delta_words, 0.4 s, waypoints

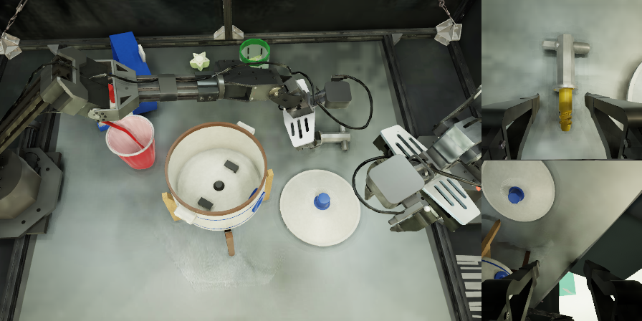R 209 540 184, -33 92 -21, 51 -1 -86, 50. L 161 747 439, 53 85 3, 6 0 -100, 49. Camera 778, 0 90 44, 100 0 0

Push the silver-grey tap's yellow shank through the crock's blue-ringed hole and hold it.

R right 0 close 1 L left 2 down 13 near 4 tipleft 1 open 1
